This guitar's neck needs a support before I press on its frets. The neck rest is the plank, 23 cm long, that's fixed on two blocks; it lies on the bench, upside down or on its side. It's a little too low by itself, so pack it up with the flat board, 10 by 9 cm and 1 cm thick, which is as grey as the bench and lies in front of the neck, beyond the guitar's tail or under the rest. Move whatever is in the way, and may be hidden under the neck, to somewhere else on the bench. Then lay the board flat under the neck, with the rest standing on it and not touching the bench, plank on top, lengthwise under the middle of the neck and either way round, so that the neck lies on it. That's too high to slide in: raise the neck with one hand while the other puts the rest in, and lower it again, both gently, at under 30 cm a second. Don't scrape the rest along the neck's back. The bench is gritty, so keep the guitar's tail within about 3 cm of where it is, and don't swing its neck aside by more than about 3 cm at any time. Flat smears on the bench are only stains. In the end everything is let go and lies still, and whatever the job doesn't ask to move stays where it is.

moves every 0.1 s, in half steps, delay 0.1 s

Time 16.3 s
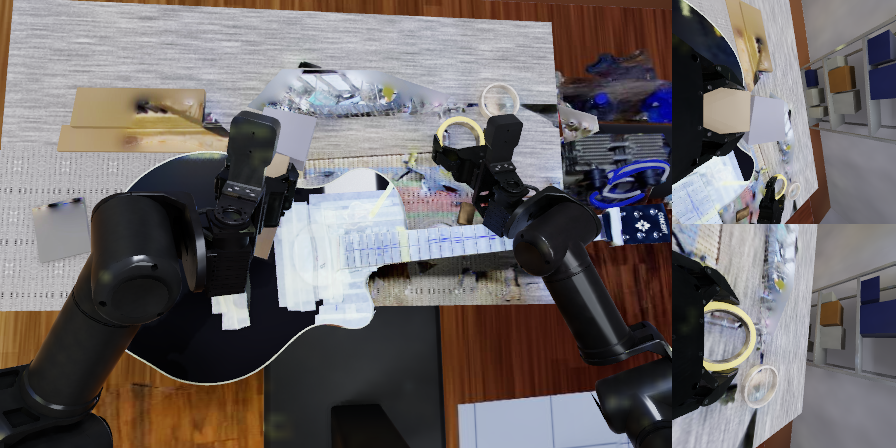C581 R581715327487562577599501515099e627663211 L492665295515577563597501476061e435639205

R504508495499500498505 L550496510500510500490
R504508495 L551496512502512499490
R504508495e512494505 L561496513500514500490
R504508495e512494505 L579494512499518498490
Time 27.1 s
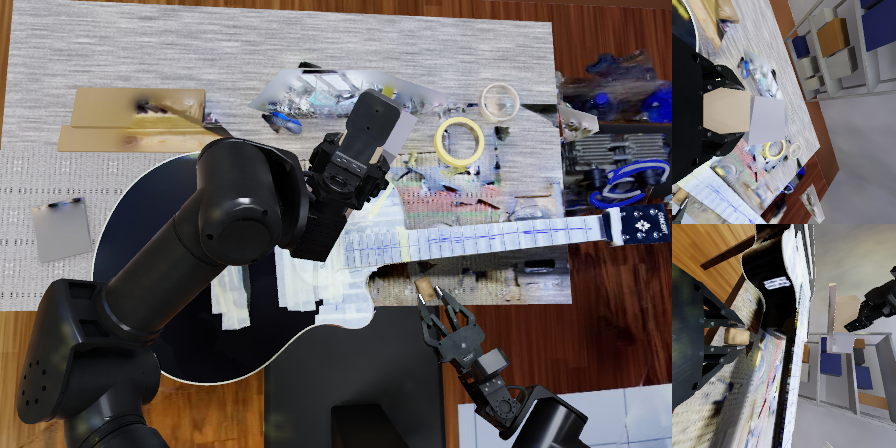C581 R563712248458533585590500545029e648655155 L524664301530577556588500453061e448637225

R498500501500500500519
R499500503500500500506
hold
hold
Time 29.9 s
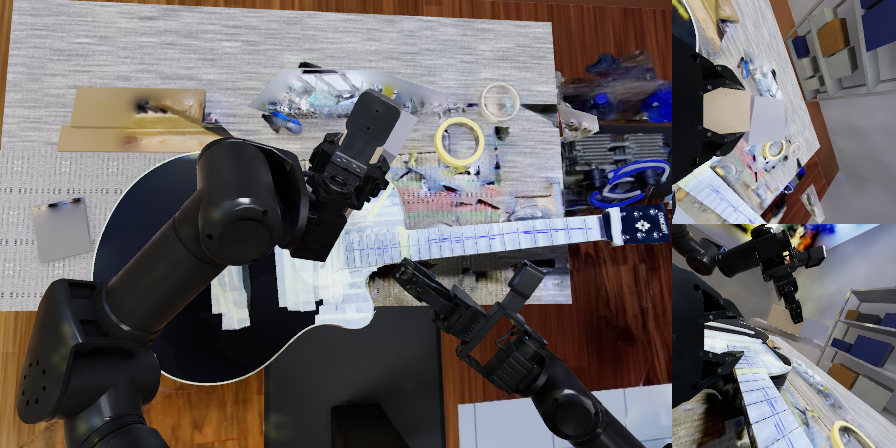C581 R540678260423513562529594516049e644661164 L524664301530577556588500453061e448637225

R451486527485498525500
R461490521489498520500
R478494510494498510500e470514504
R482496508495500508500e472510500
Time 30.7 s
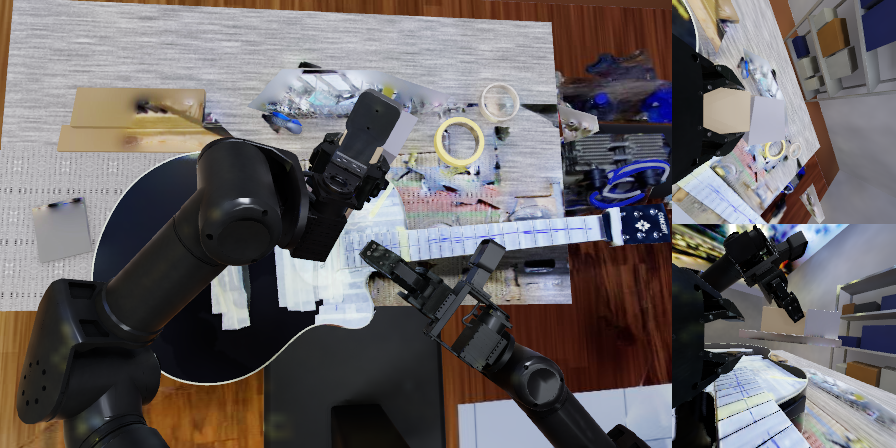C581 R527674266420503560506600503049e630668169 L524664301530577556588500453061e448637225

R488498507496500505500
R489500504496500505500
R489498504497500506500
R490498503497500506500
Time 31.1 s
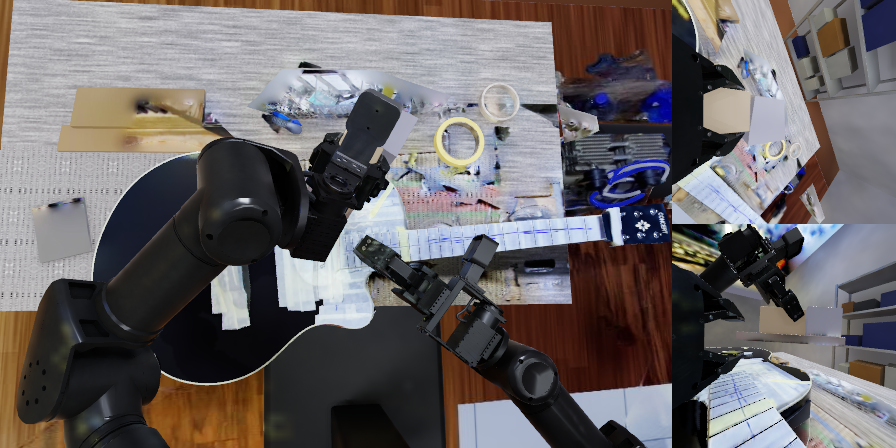C581 R525674268420501559502600501049e628669170 L524664301530577556588500453061e448637225

R494500501e503500510
Re508498509
hold
hold
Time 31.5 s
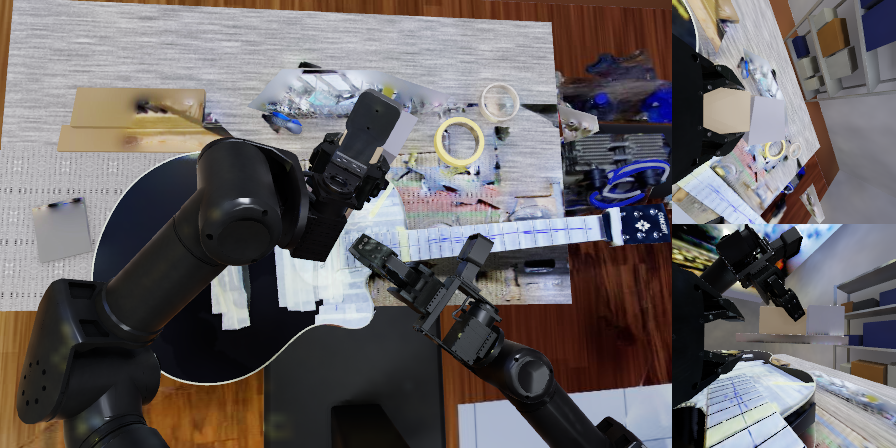C581 R523673268420500559499600500049e627670172 L524664301530577556588500453061e448637225

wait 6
R479502515
R462504527
R457498530498500501500
R466498525
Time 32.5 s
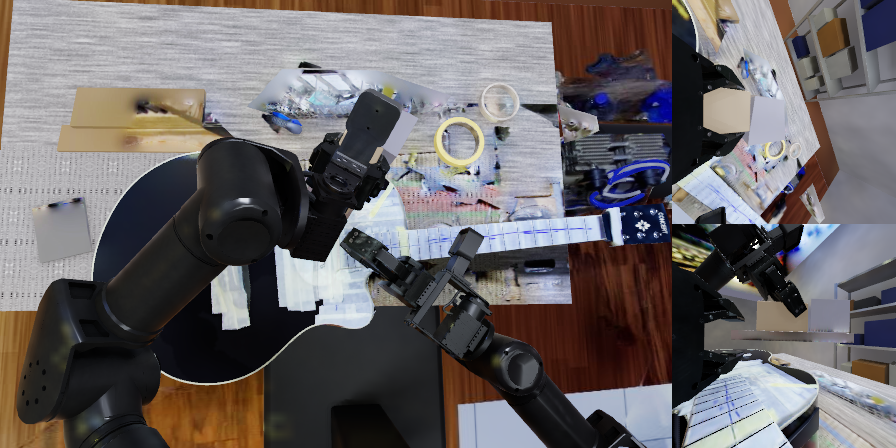C581 R519674271420500559500600499049e624671175 L524664301530577556588500453061e448637225

R473498518e489504532
R479498515e498500532
R481498511
R486498511
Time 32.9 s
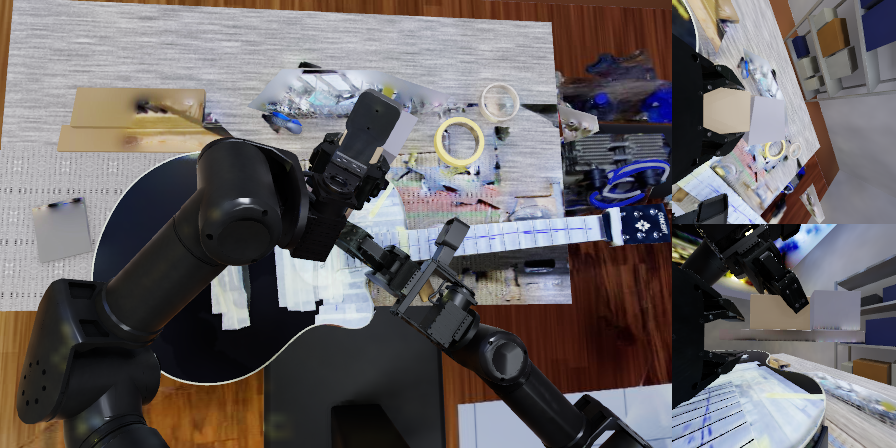C581 R514675274420501560500600498049e621672180 L524664301530577556588500453061e448637225

R487498510
R488498507
R488498507e505498525
R486498508e508496530
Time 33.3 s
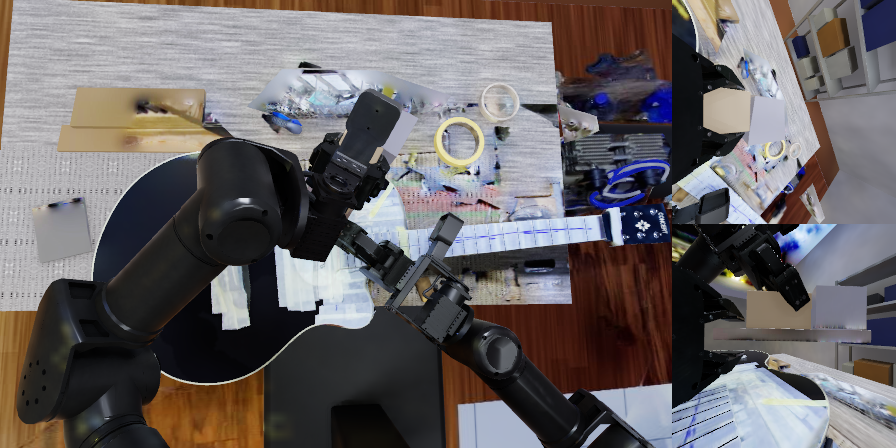C581 R512675276420501560499600498049e619672182 L524664301530577556588500453061e448637225

R490498506
R494498501
hold
R498498501500500500460
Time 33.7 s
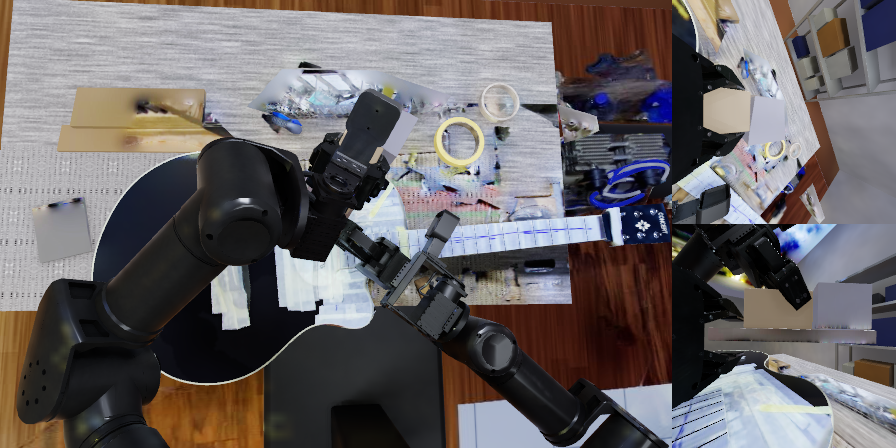C581 R511675277420501559500600498049e620672186 L524664301530577556588500453061e448637225

R498498501500500500460
R500498500500500500460
R500500500500500500479
R500502500500500500482
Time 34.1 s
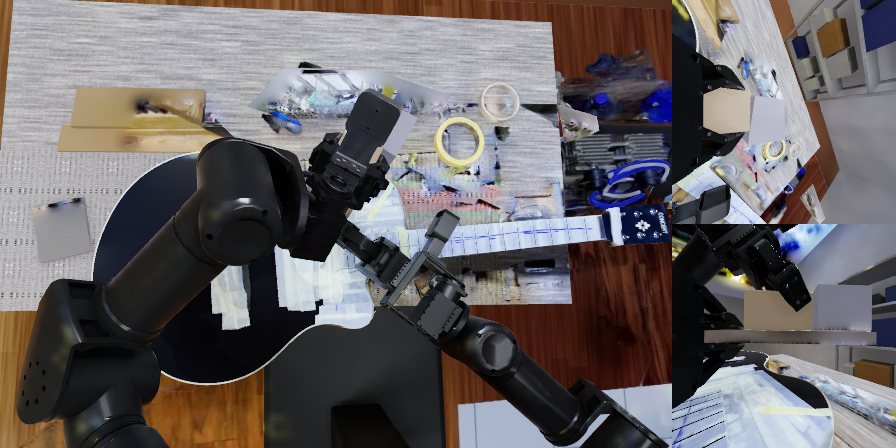C581 R511674277420500559500600499018e620672186 L524664301530577556589500453061e448637225

R500502500500500500482
R500502500500500500482
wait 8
L500498500500502500532
L500498500500502500532
R500494500 L498502501501500502527
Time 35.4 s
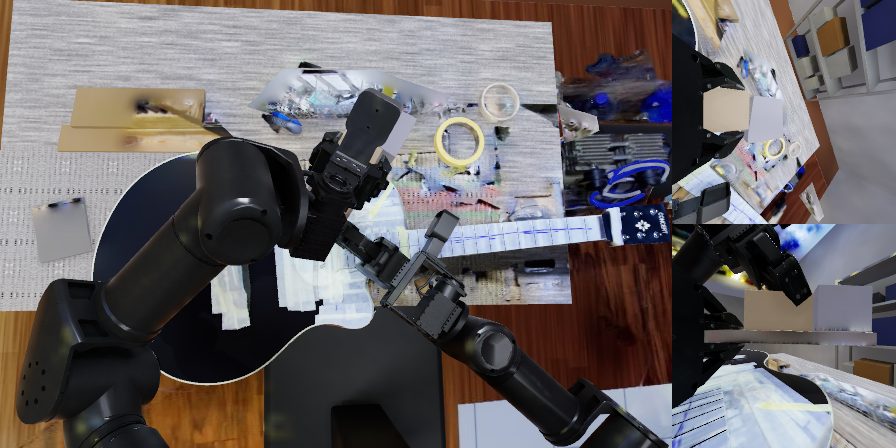C581 R511676277420502559500600498018e620672186 L524663301531577556588499453074e448637225

R498484501 L498508497499500503509
R498486501 L500508496
R498490501 L501504497
R498494501
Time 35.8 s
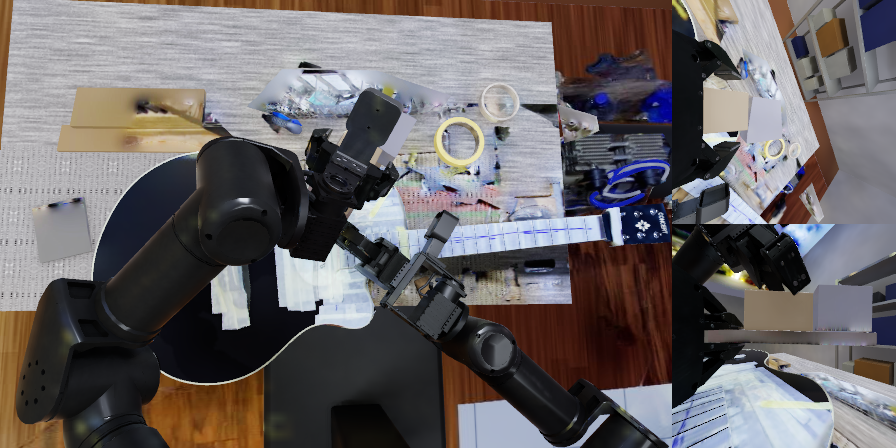C581 R511675277420501559500600498018e620672186 L524663301530577557588500453092e448636225

hold
hold
hold
L496472498
L491442493
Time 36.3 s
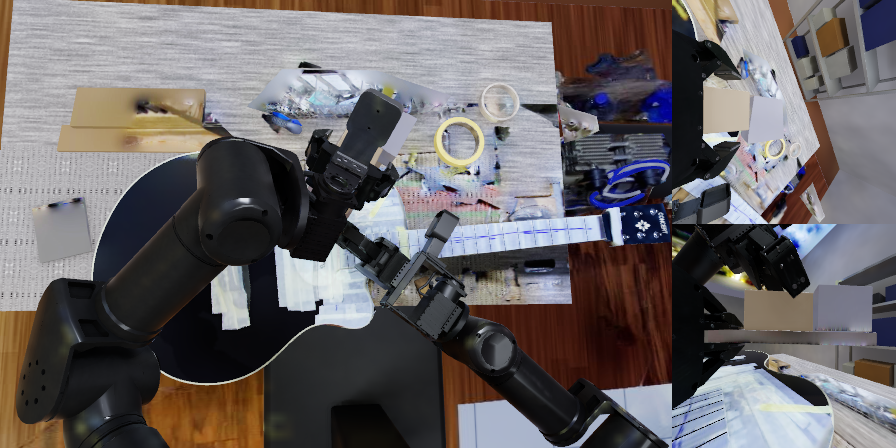C581 R511675277420501559500600498018e620672186 L524663300530577556588500453092e448636226

L491450501
L485450502
Re514496515 L481442495
R530492496500506500490e531494498 L455460506506492499513
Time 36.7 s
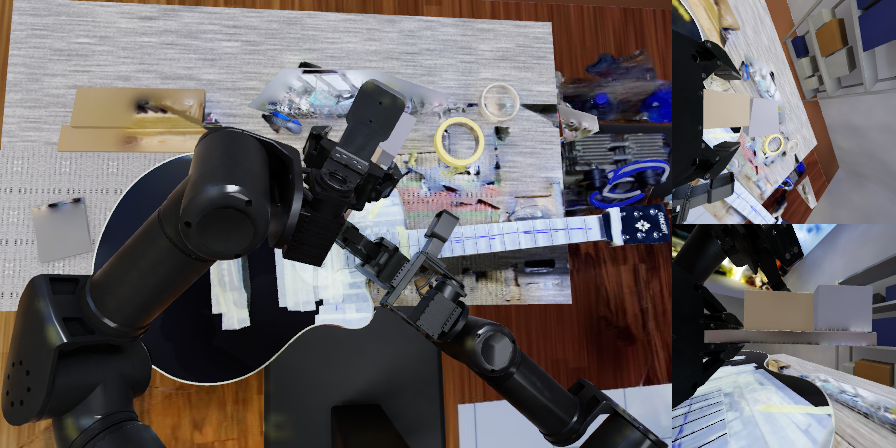C581 R511675277420500560499600498018e621671185 L523653299531577555588499452092e446632227

R560484492500510500490 L436490510509488499513
R574482491498514501490 L429510505506486499510
R574486491497514499490 L429512505505486497500
R571486491497514499490 L427516506505486497500
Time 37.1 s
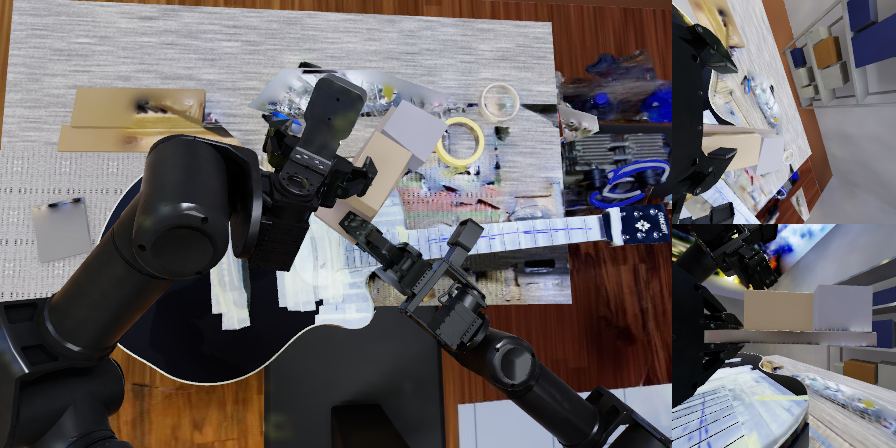C581 R521671276424500565499600499018e628670182 L511651300527574561591501459105e439630221

R571486491499514498490 L425516507506484499500
R549492492500508500490 L451510503504490500500
R550492494500508500490 L450512502503490498500
R560488492498512501490 L439514506505488497500
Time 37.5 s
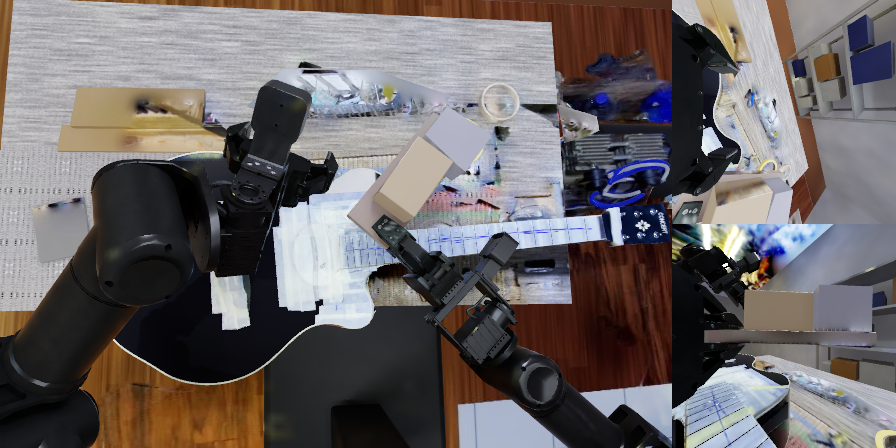C581 R533668274429500570499600499018e635667175 L499654301522572566594501467105e433630212

R572484492497514499490e532480456 L422516506506486499500
R547490493497508499490 L450512502503490501500
R522498498517504478490 L448512503503490501500
R506502499537500457490 L439512506505488497500
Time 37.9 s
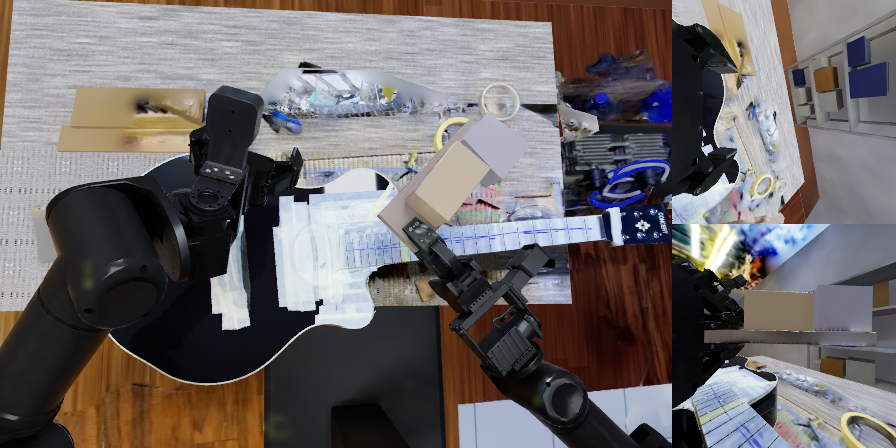C581 R543665273434501575502600501018e640665169 L487656303518569570597501475105e428628203

R502502499545500450490 L422516506506486499500
R500504500527500468490 L450514502503492501500
R500504500527500468490 L451514496503490501500
R503504501540500453490 L436514498506488499500
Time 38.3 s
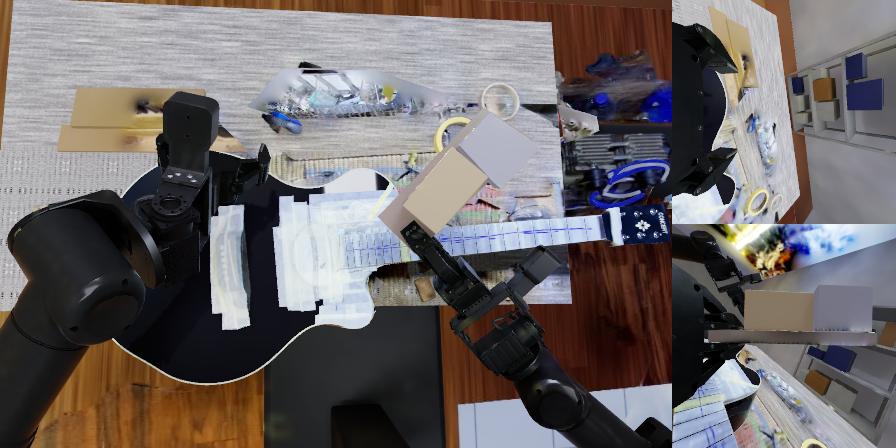C581 R543665273434500575530592526018e642664172 L475659304513567573598501482105e425625195

R503502501546500448490 L425520495506486499500
R503502501527500468490e508496505 L453516495502490499500e493496469
R503502501527500468490e505496504 L453516488500492500500e495502468
R506498503539502456490 L439512487504490500500
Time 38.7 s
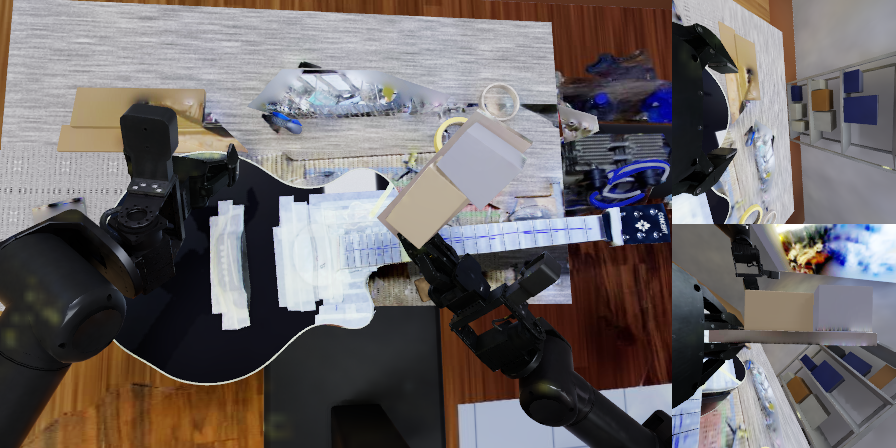C581 R542666273433501575555569548018e645662175 L464662303508564576599500489105e422622187

R505498504545500450490 L424518485505488501500
R503498501527500470490 L453514488502492499500
R503498501527500470490 L455514483502492499500
R502498499540500458490 L445512477503492501500
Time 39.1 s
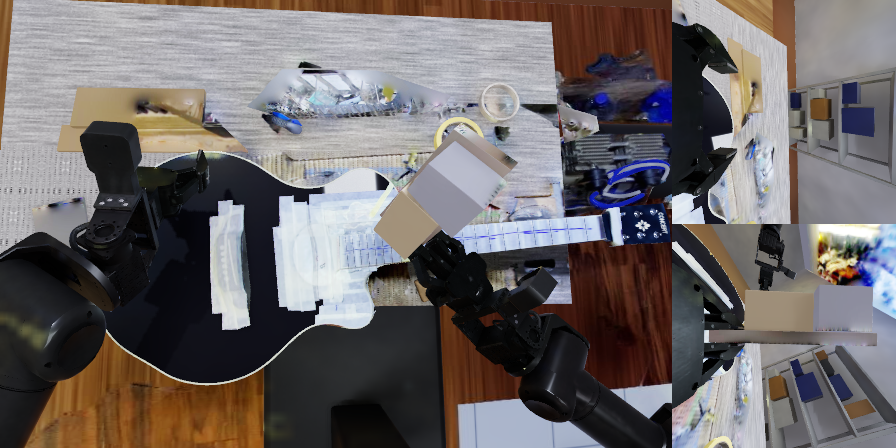C581 R543666273434501575570536561018e647661178 L453664301503562578600500496105e422623180

R500494500547500449490 L433520470503490501500
R500496500528500469490 L457510481502492499500
R502492499528498472490 L457510479502492499500
R502494499538500459490 L444510472504492500500
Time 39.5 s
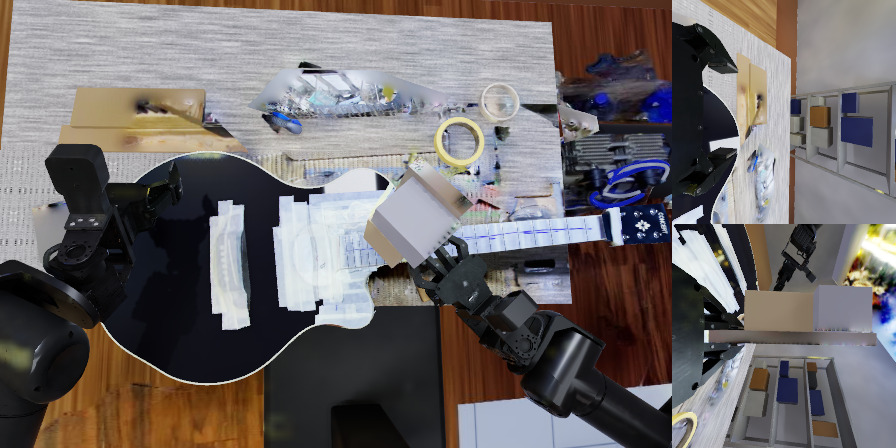C581 R543666273434501575575498566018e650659182 L442667296499561580600500501105e424628172

R502494499546500452490e516486519 L435518464503490501500
R499492498529498471490e509492511 L457512474503492501500
R501494497528498469490 L457510474503492501500
R501494497540500458490 L446512471503492501500
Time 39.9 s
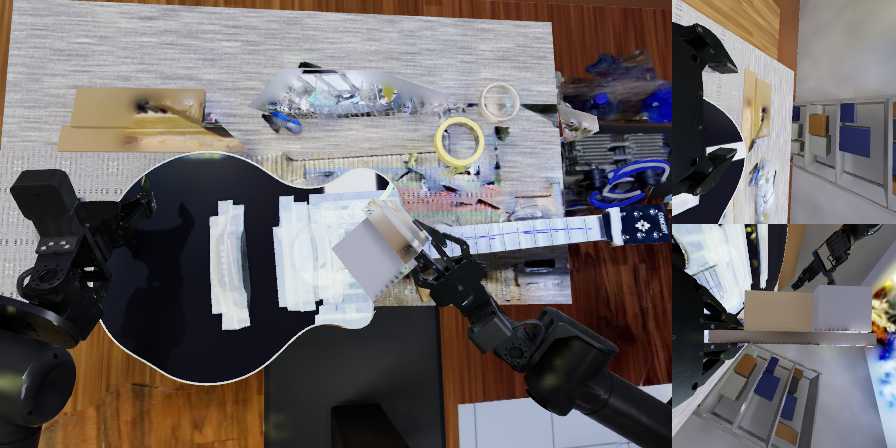C581 R543666274434501575568460561018e653657185 L432670291494559581600501507105e427631164

R498494497544498453490 L434514467503490501500
R497494495528498469490 L454510476502492499500
R498492497528498469490 L455510475502492499500e517514474
R497494495538498459490 L444512472504492500500
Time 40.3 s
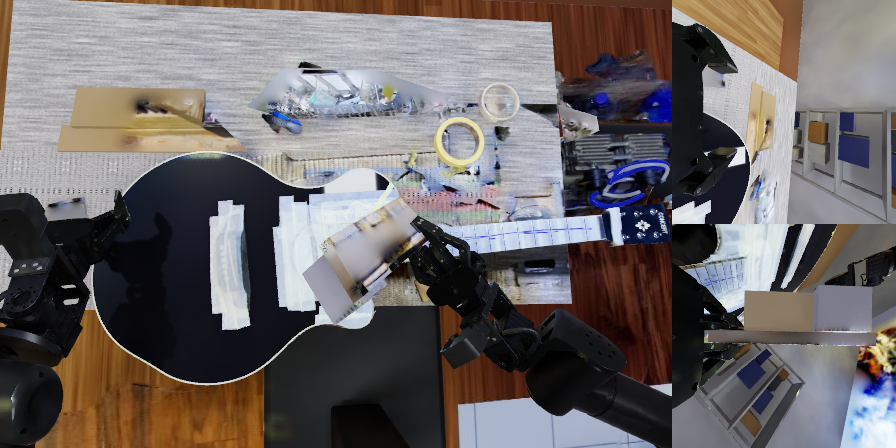C581 R543666274434502575551428546018e655654189 L422673285490558581599501512105e429633157

R497496495544498453490 L432518463504488500500
R496496493528498469490 L453510475503492501500
R496496493528496469490 L454510476503492501500
R497496495540496458490 L444510472503492501500
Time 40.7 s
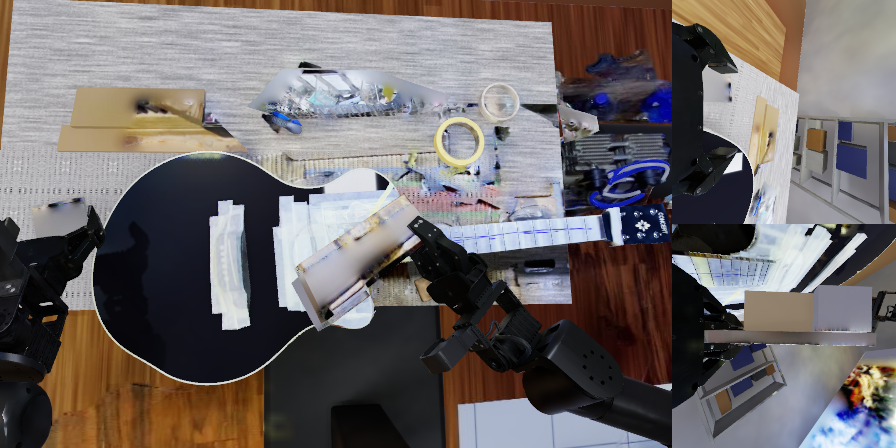C581 R543666274434501576527407525018e656653193 L412675280485556582598500517105e433635152

R500500496545498450490 L432518463503490501500
R500502496528498469490 L453510475503492501500
R497502495510498489490 L458524476502492499500
R498500497 L454532474503492501500
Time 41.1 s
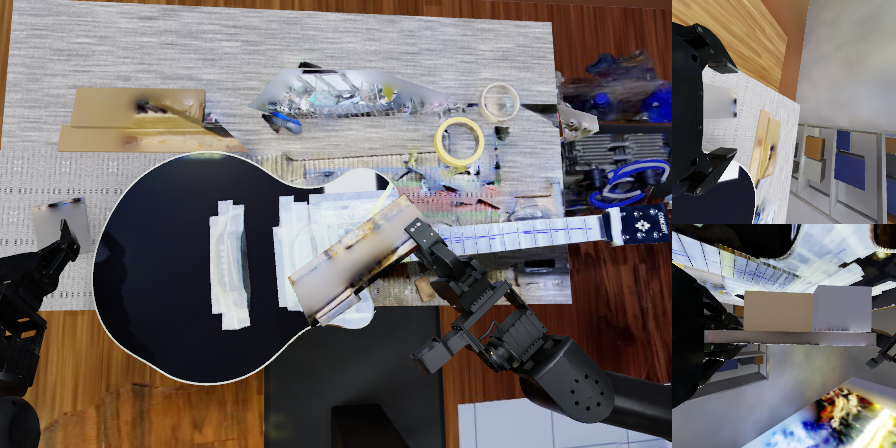C581 R543666274434501575501400502018e656652196 L401678274481554582597500523105e435636148

R498500497 L455538471502490499500
R498500497 L477552481
R498500497 L491564489
L501572490
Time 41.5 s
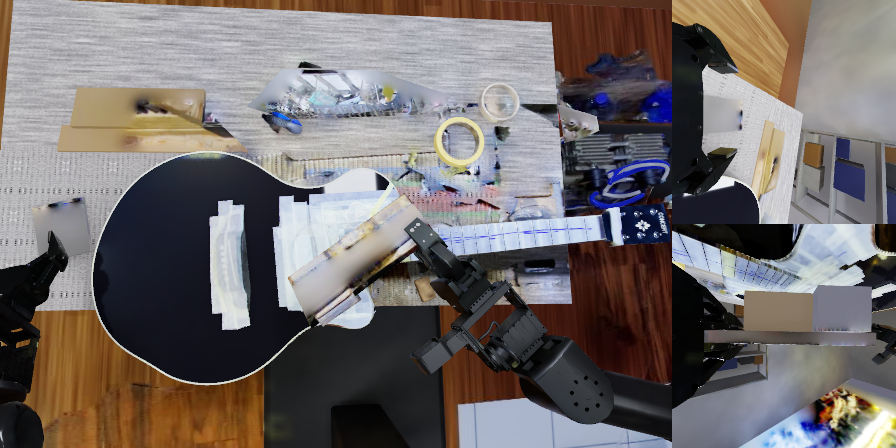C581 R543666274434501575500400502018e656652196 L395687270477553582596500527105e437638147

L501544495
L503536498e513520506
L501532502e514522508
L504538500
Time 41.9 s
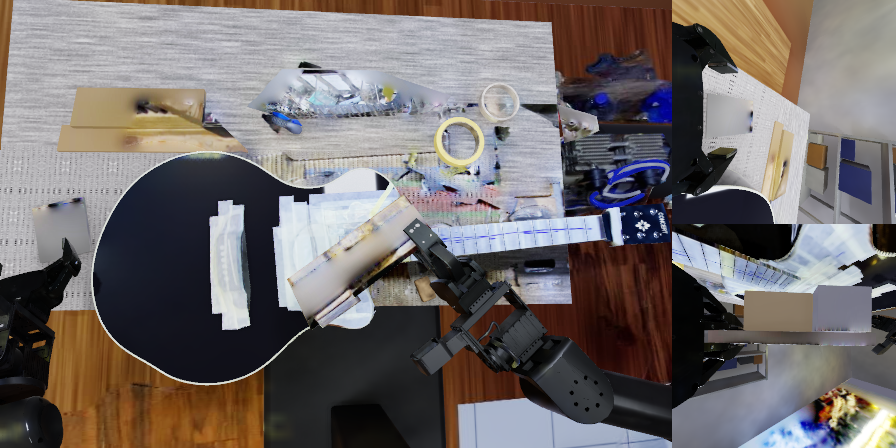C581 R543666273434501575501400502018e656651196 L395697269477553581596500527105e439642147

L503528501
L502522499
L500516500
L501514502
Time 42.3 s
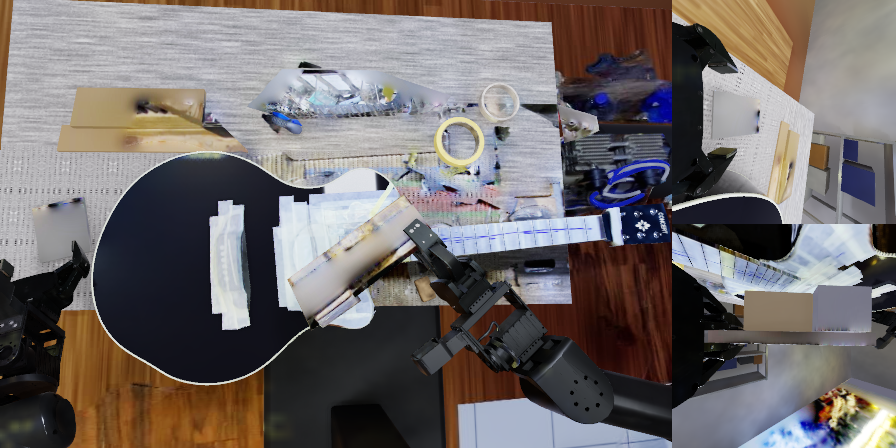C581 R543666273434501575501400502018e656651196 L395702268477553581596500527105e441644148

L501512502
L501512502
L500512500
L500510500
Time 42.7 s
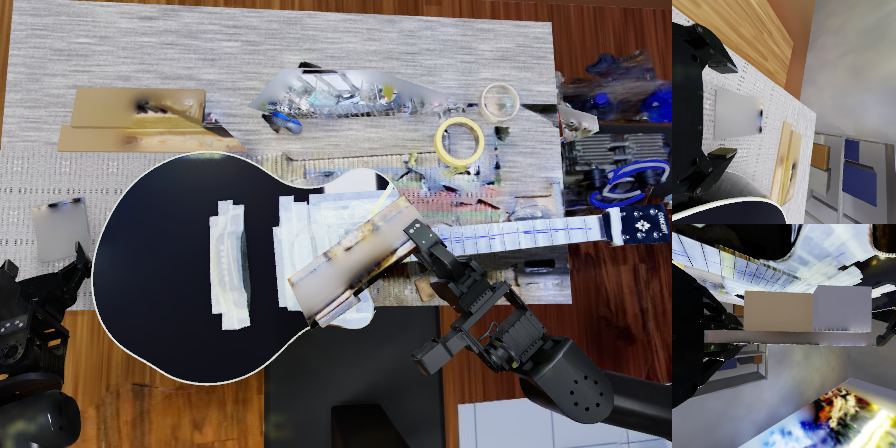C581 R543666273434501575501400502018e656651196 L396705268477553581596500527105e442645149

L500506500
L499500503
hold
hold
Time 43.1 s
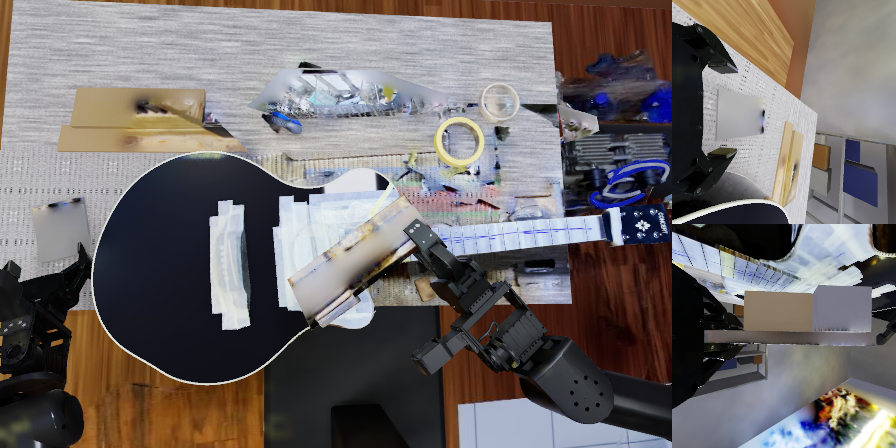C581 R543666273434501575501400502018e657651196 L396706268477553581596499527105e442646150

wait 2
R529500506500504500490 L502516515501504502500
R558500512500508500490 L505536527501508502500
R575500516500510500490 L506546534500508500500
R575498516500512500490 L502534522
R575498516502512499490 L498520513
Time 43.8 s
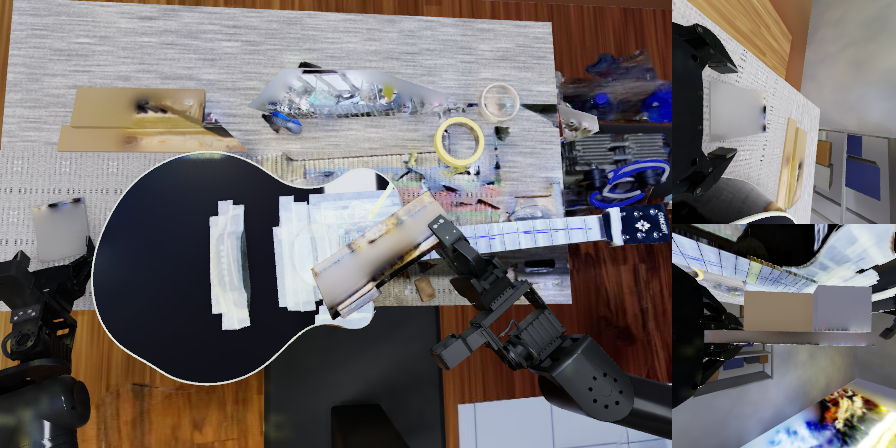C581 R554666276438501578501400502018e662646194 L396713272480553583597500523105e442649155

R573500517502510499490 L498516508
R575500516499510498490 L499508505
R574500515499510498490
R572498516502510499490
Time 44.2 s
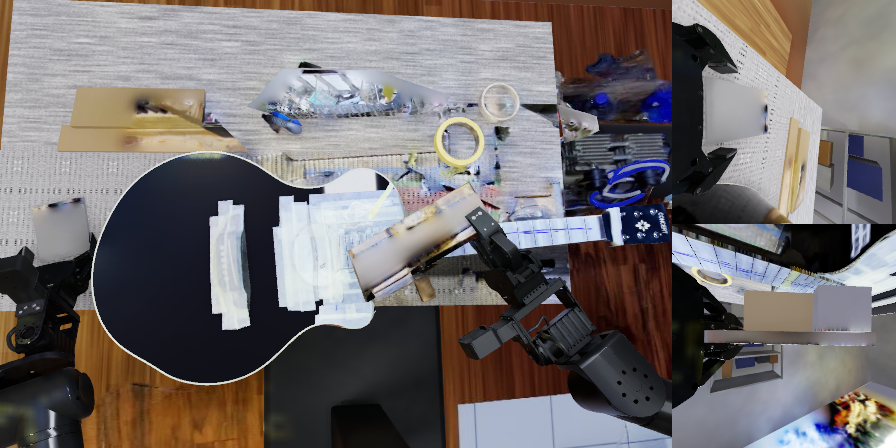C581 R569666279444501583501400502018e669638191 L396716274481553583597500523105e442650157

R572500516502510499490 L500500500500500500470
R573500517499510498490 L500500500500500500470
R573502517499512498490 L500500500500500500477
R573498517502512499490 L502506496497500499489
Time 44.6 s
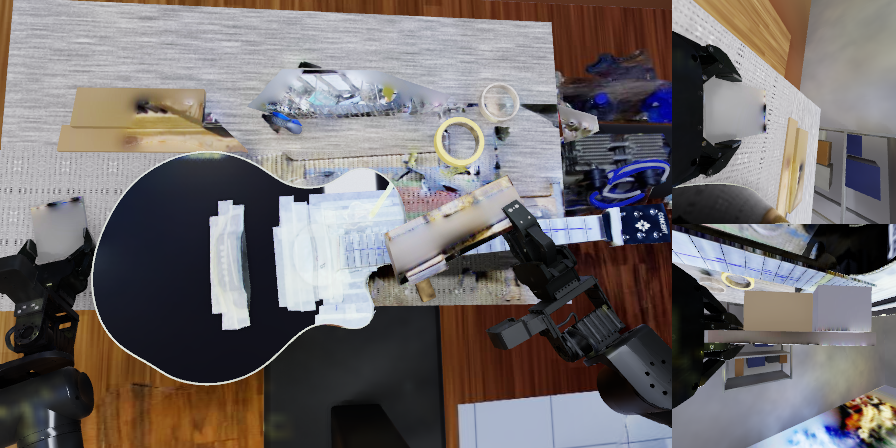C581 R583666282450501586501400502018e674629189 L396715274480552583597500523088e442650158

R574502515502510499490 L502506496497500499489
R575502516501510497490 L502506496497500499489
R575502516501510497490 L496478498
R575500516501510497490 L491450501
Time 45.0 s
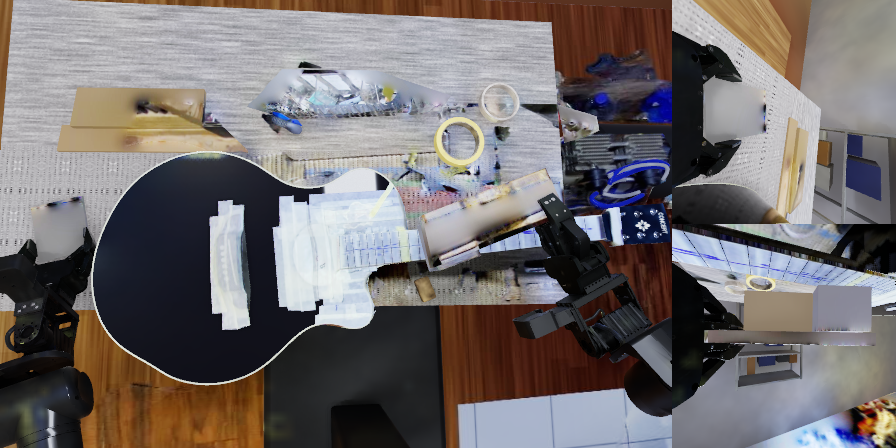C581 R598666285456500590501400501018e678621187 L396715274481553583597500523088e441649157

R575500516501510497490 L483426507
R573500517501510497490 L488416512
R573500517499510498490 L493418509
R567500516499510498490 L498426508
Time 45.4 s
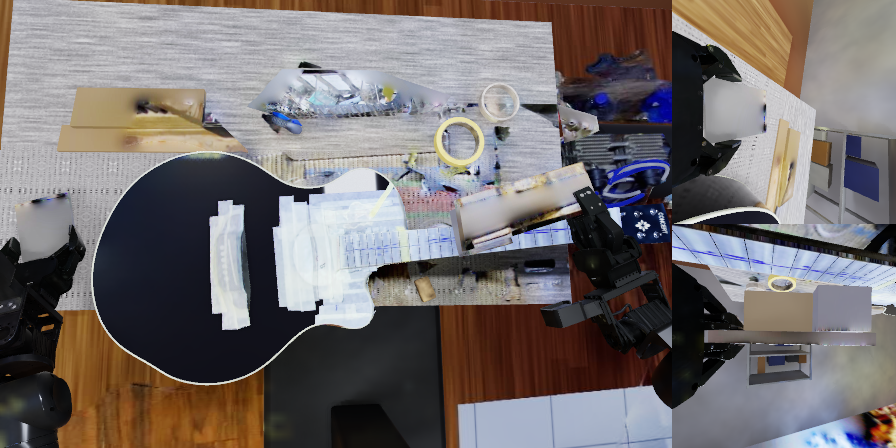C581 R612666288463501593500400501018e680614187 L395703274481554582597499523088e438645155

R546498510502506499490 L497448506
R536500509502504499490 L497456506
R536500509499504498490 L497458506
R537500508501506497490 L498454508
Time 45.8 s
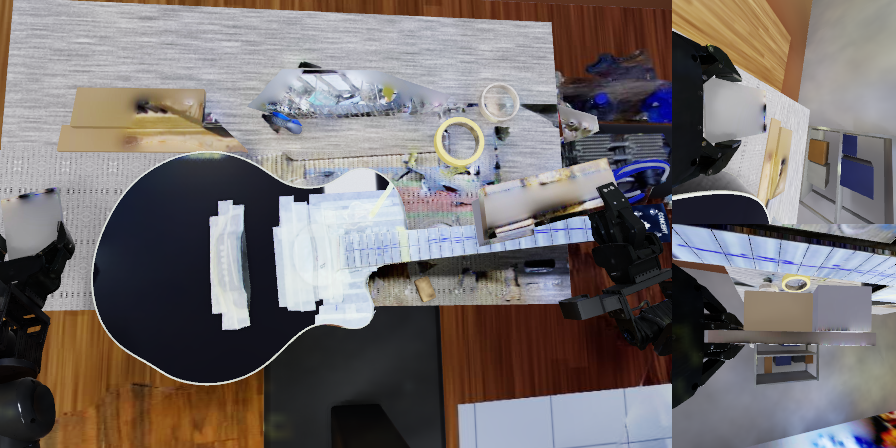C581 R622667290467501594500400501018e681610186 L394694275481554582597500523088e437642153

R529498506 L499462505e501500497
R524500505500504500490 L499470505e502502499
R520498507 L497472506
R517498506 L500474507
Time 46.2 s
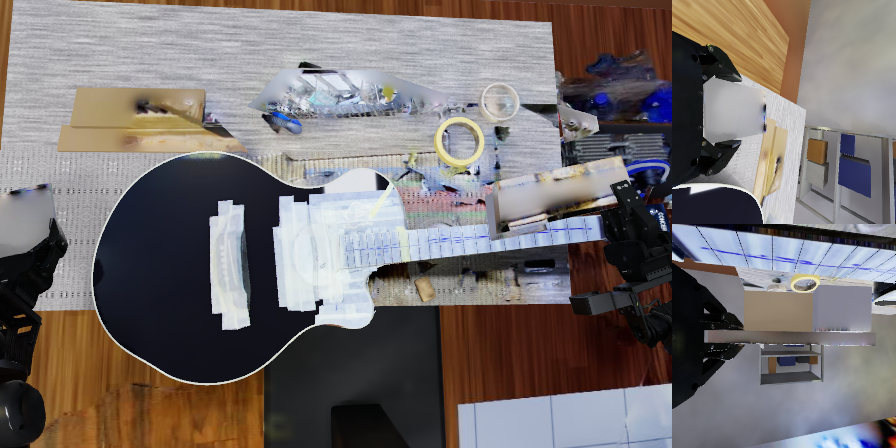C581 R627667291470501595500400501018e681608186 L394689275481554582597500523088e436641152

R516498504 L499476505
R516498504502502499490 L499478505
R515498505 L499478505
R512498505499502498490 L499480505
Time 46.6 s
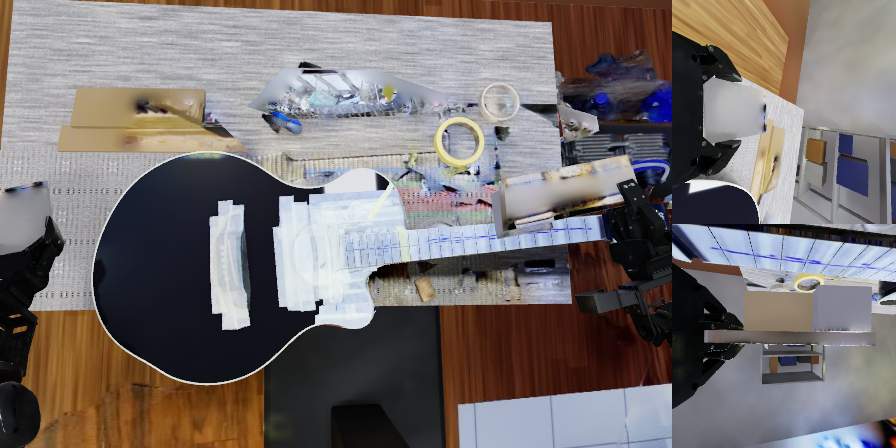C581 R630667292470500596500400500018e681607186 L394686275481554582597500523088e436640152

R508498505 L499484505
R504496502 L498490504
R502496503 L499490503
R502498503 L499490503
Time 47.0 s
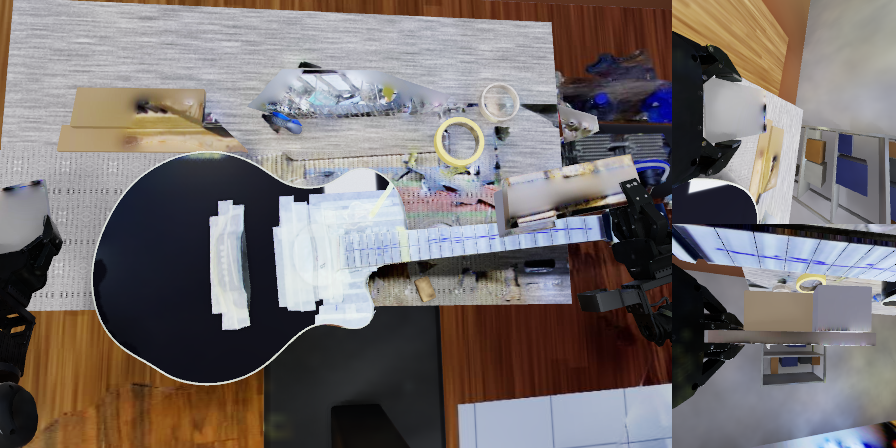C581 R631667292471501596500400501018e681606186 L394685275481554582597500523088e436640152

R502498503 L499490505
L499494503
L499496503
hold
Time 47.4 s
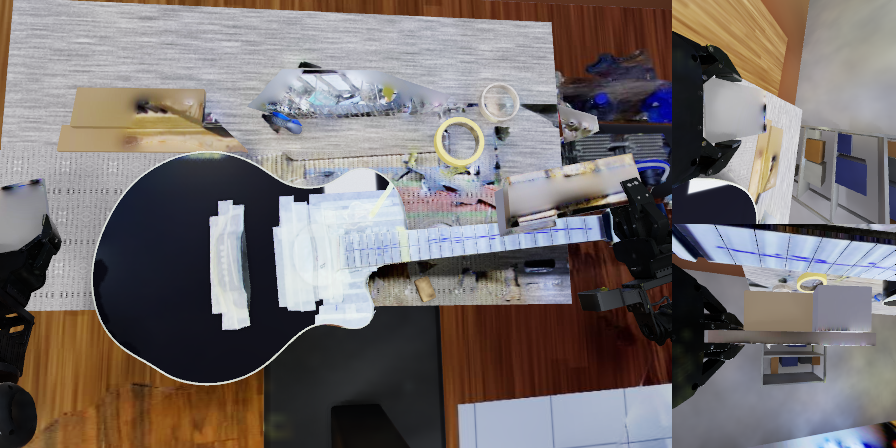C581 R631667292471501596499400501018e681606186 L394685276481554582597500523088e436640152

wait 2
L540476497502504499490
L579454495502506499490
L590466491500516500490
L582490489500526500490
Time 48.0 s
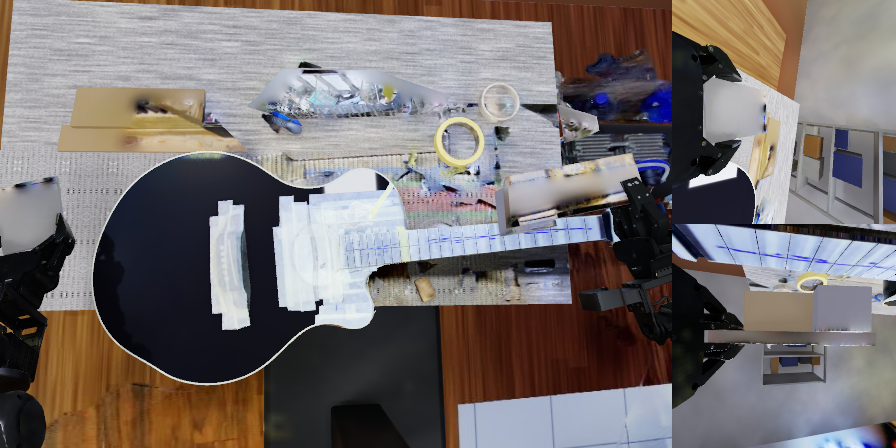C581 R631667292471501596499400501018e681606186 L404679276484553583598499519088e437640149

L572506485498528501490
L542506489498516501490
L545504490498514501490
L563504488500522500490
